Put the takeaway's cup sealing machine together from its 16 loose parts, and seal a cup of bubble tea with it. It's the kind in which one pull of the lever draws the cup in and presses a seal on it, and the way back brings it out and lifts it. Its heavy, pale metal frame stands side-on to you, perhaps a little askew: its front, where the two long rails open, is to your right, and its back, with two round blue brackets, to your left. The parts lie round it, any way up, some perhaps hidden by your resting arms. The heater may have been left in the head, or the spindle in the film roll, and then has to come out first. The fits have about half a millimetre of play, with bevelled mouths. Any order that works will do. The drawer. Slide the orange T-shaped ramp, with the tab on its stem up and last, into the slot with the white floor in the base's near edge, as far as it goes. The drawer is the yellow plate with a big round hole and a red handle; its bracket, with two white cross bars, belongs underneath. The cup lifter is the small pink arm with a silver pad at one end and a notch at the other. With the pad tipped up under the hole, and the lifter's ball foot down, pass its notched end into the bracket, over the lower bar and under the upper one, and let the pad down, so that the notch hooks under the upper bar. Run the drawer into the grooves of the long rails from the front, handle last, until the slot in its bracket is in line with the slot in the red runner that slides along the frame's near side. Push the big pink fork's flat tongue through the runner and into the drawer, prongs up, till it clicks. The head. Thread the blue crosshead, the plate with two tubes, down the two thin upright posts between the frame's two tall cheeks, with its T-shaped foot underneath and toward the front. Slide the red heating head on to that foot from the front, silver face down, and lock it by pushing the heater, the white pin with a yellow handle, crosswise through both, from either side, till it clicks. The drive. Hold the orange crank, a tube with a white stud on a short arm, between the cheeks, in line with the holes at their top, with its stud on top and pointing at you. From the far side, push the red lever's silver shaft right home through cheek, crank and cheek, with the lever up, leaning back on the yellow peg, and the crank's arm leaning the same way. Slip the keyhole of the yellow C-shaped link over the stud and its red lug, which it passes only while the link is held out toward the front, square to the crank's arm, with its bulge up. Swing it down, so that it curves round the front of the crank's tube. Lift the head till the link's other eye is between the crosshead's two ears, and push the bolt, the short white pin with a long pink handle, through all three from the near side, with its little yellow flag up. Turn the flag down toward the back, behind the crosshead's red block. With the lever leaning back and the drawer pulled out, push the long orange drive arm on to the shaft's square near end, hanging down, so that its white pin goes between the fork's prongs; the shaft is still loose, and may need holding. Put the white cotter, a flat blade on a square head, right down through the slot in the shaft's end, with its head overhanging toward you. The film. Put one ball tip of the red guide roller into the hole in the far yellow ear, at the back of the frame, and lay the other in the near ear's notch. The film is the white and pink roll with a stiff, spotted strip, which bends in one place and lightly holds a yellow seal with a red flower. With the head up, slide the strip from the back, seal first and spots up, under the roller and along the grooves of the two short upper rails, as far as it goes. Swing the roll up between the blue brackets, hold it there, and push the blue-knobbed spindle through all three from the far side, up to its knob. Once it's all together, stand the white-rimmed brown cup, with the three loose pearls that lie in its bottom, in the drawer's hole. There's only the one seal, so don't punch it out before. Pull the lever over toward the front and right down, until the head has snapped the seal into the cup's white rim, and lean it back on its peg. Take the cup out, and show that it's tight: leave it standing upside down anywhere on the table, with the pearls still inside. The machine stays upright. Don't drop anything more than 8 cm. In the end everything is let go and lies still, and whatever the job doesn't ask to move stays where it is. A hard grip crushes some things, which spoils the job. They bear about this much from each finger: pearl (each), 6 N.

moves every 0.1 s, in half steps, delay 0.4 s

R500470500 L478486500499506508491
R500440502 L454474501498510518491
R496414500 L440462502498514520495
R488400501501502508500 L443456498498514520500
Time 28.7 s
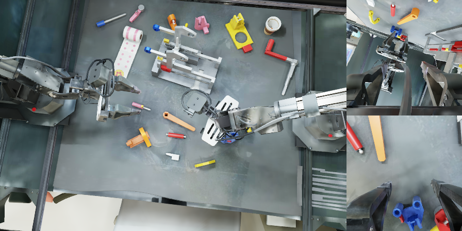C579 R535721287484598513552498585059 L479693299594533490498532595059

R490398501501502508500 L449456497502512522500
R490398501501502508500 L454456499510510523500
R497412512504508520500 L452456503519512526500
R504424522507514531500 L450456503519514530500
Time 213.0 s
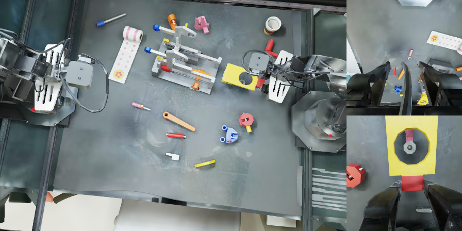C579 R575712317473596509530499595030 L441669299524597496508502600049

R508514495 L508506499
R506512497 L508506497
R506512497 L508506497
R508514497 L510506497
R508512497 L510506497
R506512497 L508506497
R500514498 L508506497
R498516500 L510504497
R494514501 L510506497
R490512501 L508506497
R488512503 L508506497
R488512501 L510504497
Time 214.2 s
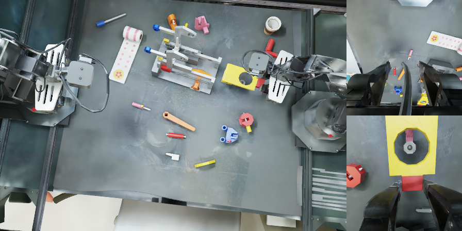C579 R575712317474596509530499595030 L441669299524597496508502600049

R488512499496500498490 L510506497
R486512499 L508506497
R488512499 L508506497
R492510497 L510504497
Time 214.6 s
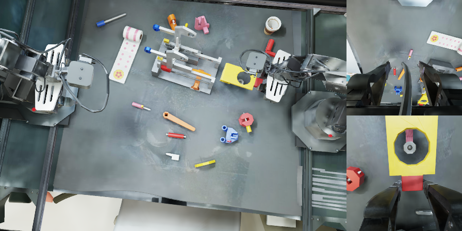C579 R574713318474596509531499595030 L441669299524597496508502600049

R496508496 L508506497
R498508496 L508506499
R498508496 L510504497
R500508496 L508506497
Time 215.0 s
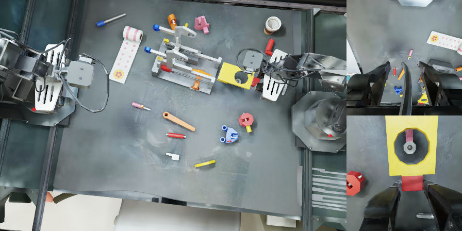C579 R572713318474596508531500595030 L441669299524597496508502600049

R500508496 L510506497
R500508496 L510506497
R500508496 L510506497
R500510496 L508506497
R500508496 L510504497
R500508496 L508506497
R500508496 L510504497
R500508496 L508504497
R500508496 L508506497
R500506496 L510506497
R500504498 L508506497
L508506497
L510506497
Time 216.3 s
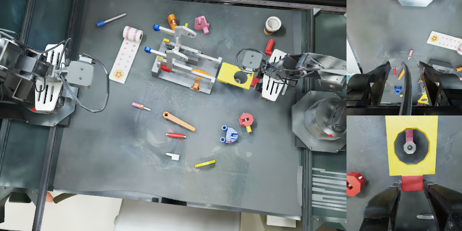C579 R572714318474596508531501595030 L441669299524597496508502600049

L510506497
L508506497
L508506499
L510506497
L508506497
L510506497
L510506497
R498498500 L510506497
R498496500502500504490 L510504497
R498496500 L508504497
L508506497
L510504497
R504502498 L510506499
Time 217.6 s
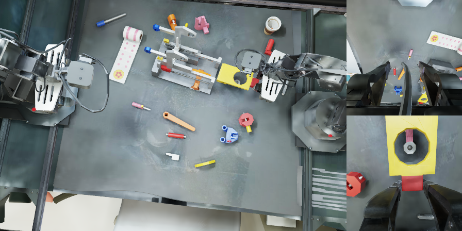C579 R571714318474596507531501595030 L441669299524597496508502600049

R504502498 L508506497
R504502498 L510504497
L510504499
L508506499
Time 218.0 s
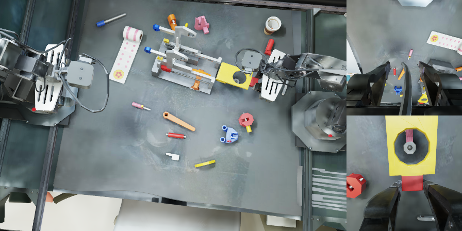C579 R571714318473596508531500595030 L441669299524597496508502600049

L510504497
L510506497
L510506497
L508506497
L508506497
L508506497
L508506497
L510504497
L508504497
L506500499
L506498497
L504500500
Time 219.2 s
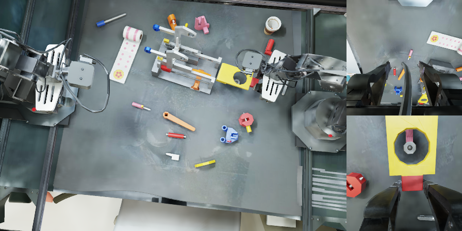C579 R571714318473596508531500595030 L442669299523597496508502600049

L504500500
L504500500
L504500500
L504500500
L504498500
R494500503
R490500505
R484500506 L504500500
R479498508
R477496508 L504500498
R477494510 L504500498
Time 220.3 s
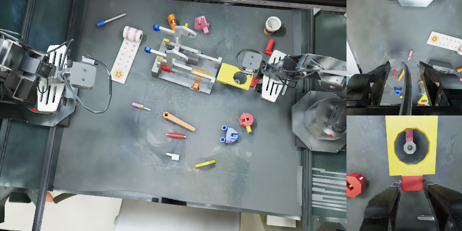C579 R571714318473596508531501595030 L442670299523597496508502600049

R477492510
R477492508 L504498498
R477492508
R477492508
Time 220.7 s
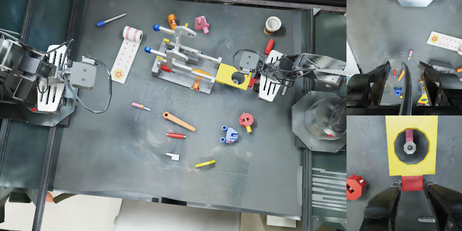C579 R569715318474596508531501595030 L442670299523597496508502600049

R477494508
R479496508
R477494508
R477494508
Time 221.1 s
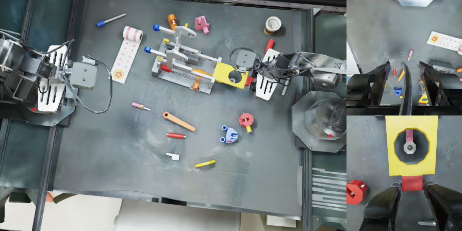C579 R567714319474596508531501595030 L442670299523597496508502600049

R475494511
R475494509
R475494509
R477496508
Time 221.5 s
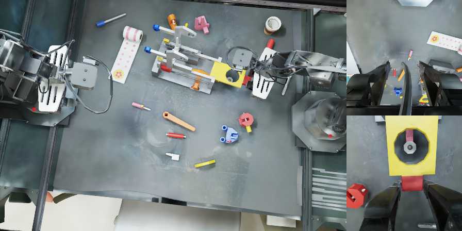C579 R565714320474596508531501595030 L442670299523597496508502600049

R477496510
R477494508
R477494508
R477494508
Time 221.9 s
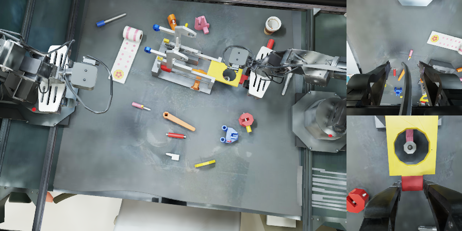C579 R562714321474596508531501595030 L442670299523597496508502600049

R477494508
R477494508
R475494509
R477494508
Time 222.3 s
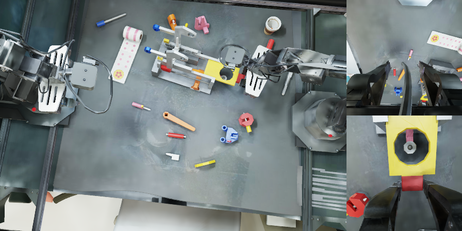C579 R560714322474596508531501595030 L442670299523597496508502600049

R477492508
R477494508
R477494506
R477494508
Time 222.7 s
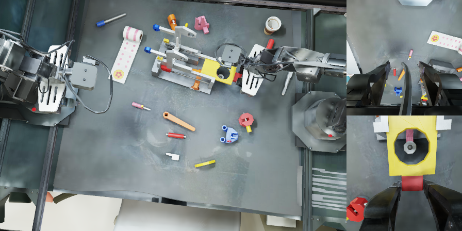C579 R557714323474596508531501595030 L442670299523597496508502600049

R477494508
R477492508
R477492508
R477494508
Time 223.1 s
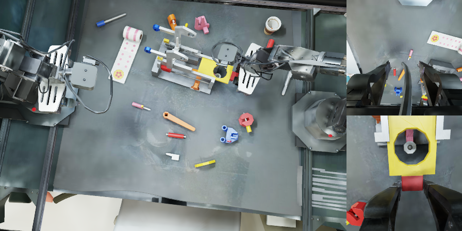C579 R555714324474596508531501595030 L442670299523597496508502600049

R477494508
R477492506
R477492506
R477494506
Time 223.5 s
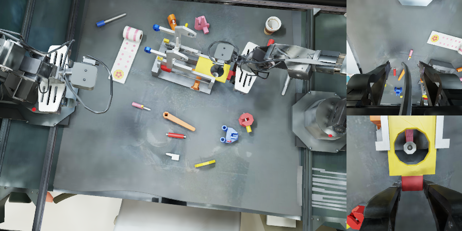C579 R552714325474596508531501595030 L442670299523597496508502600049

R477494506
R477494508
R477492508
R479494506
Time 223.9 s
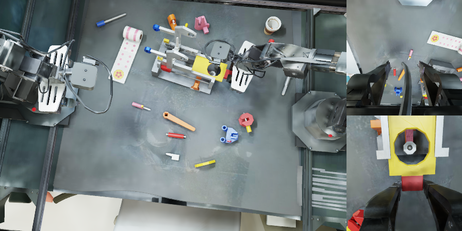C579 R550714325474596508531501595030 L442670299523597496508502600049

R482492504
R488494503
R490494503
R490492501
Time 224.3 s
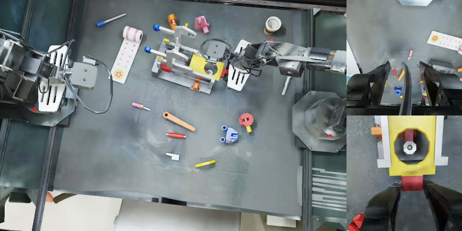C579 R547714326474596508531501595030 L442670299523597496508502600049

R490492501
R490492501
R490492503
R490492501
R492494501
R492494503
R494494501
R492494503
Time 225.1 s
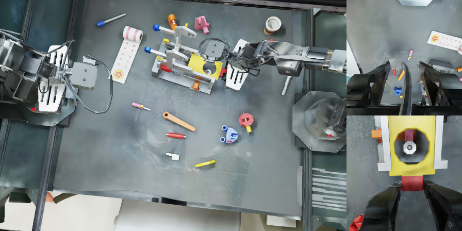C579 R547714326474596508531501595030 L442670299523597496508502600049

R492494503
R492494501
R492494501
R492494503
R494494503
R490494501
R492494503
R492494501
R494494501
R492494501
R492496501
R492494501
R492494501
R494494501
R488492503
R484490504498500498490
R482488506
R486488503
R486488503
R486488503
R486488503
R488490503
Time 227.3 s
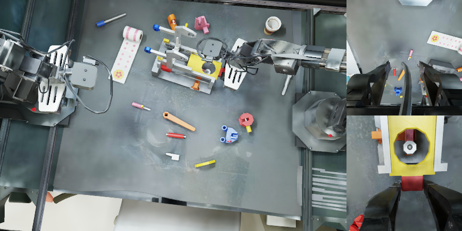C579 R546714327477597507531501595030 L442670299523597496508502600049

R486488503
R486488503
R486488503
R486488503
R488488503
R488488503
R488488503
R488490501
R492492501500500504490
R496496502500500502490
R500498502500500500490
hold
R500498500500500500517
R500498500500500500517
R500498500500500500514
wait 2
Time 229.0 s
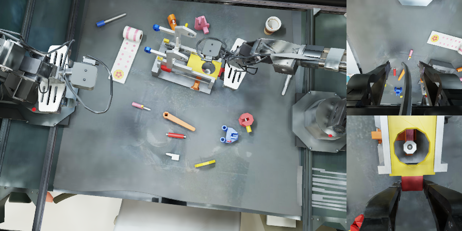C579 R546714327477597506531501595031 L442670299523597496508502600049

hold
hold
hold
hold
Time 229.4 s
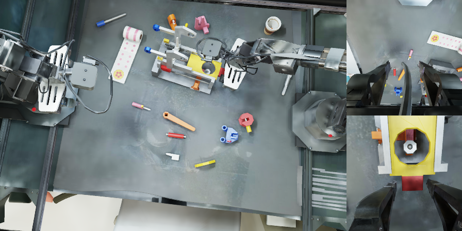C579 R546714327477597506531501595045 L442670299523597496508502600049

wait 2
R504484502
R508472499
R510460497
R510456495
R507462469498486498484
R506470439495472492484
R503480447497476494491
R502488456497472494500
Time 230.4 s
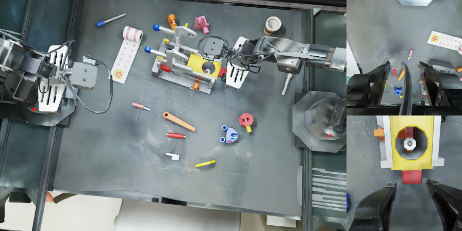C579 R547709326478597506531501595045 L442669299523597496508502600049

R504490461495466492500
R504492461493458491500
R504494457493456491500
R504498461493456489500
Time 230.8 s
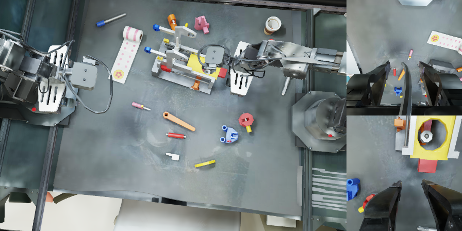C579 R548705318481598501517502598030 L442669299523597496508502600049

R504502461493456487500
R504504463493458487500
R505508465493458487500
R505508467491456487500
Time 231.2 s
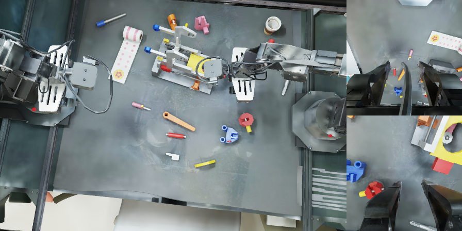C579 R549703312487599494491505599030 L442669299523597496508502600049

R505506469491456487500
R505506467493456487500
R505508467493458487500
R505510467493456487500
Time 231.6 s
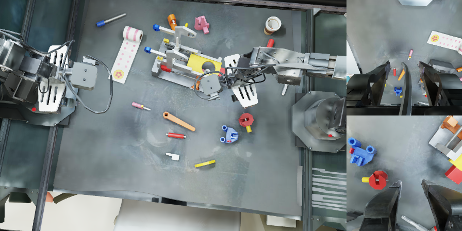C579 R549703306496599488465510593030 L442669299523597496508502600049

R505508467493456487500
R507508467493456487500
R507510467493456487500
R507512467493456487500
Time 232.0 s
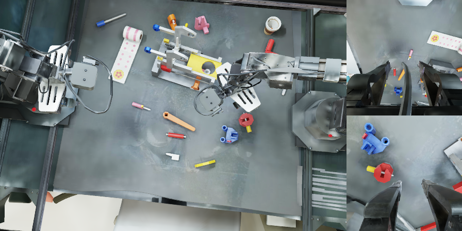C579 R550704302506599485442516580030 L442669299523597496508502600049

R505512469493456487500
R507514465492456485500
R506514463493456487500
R508518459493454487500
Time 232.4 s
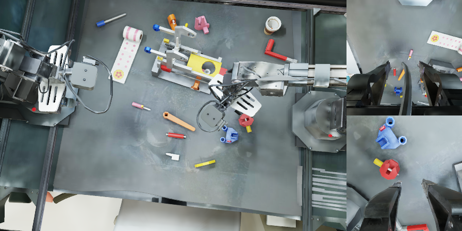C579 R550705296517597485424523561030 L442669299523597496508502600049

R508520457493456487500
R507514471495472490500
R508514475497482492500
R506514477497486494500
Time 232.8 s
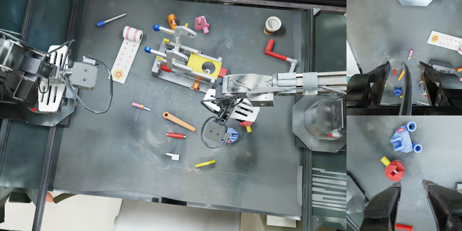C579 R550707290528595487412530538030 L442669299523597496508502600049

R505516473497486494500
R506514475497488494500
R506512479498490496500
R506512481498490496500
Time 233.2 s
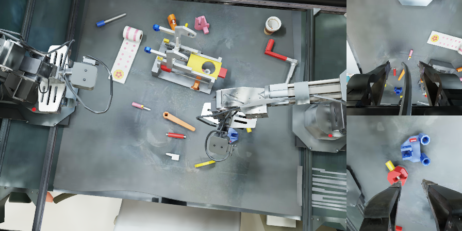C579 R550710285533594490409534525030 L442669299523597496508502600049

R504510483498490496500
R507510485498492496500
R506512483498492496500
R505508487498494496500
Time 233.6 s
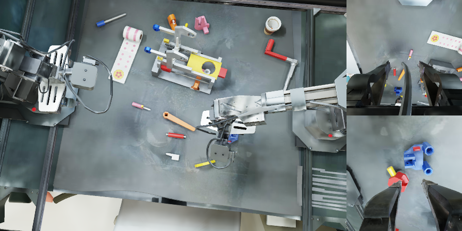C579 R550711282535593491409536520030 L442669299523597496508502600049

R507506491498496496500
R506504495
R506504495
R506502495
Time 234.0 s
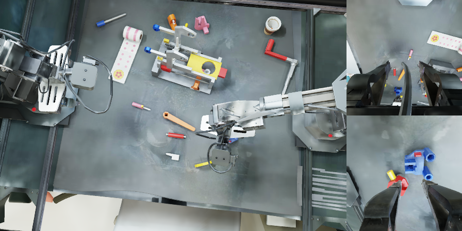C579 R550713280536593492408536516030 L442669299523597496508502600049

R506504497
R506504497
R506504497
R506502495
R506502497
R506502497
R506502497
R506502497
R506502497
R506502497
R506502497
R506502497
R506502497
R506502497
R504502498
R504502502
hold
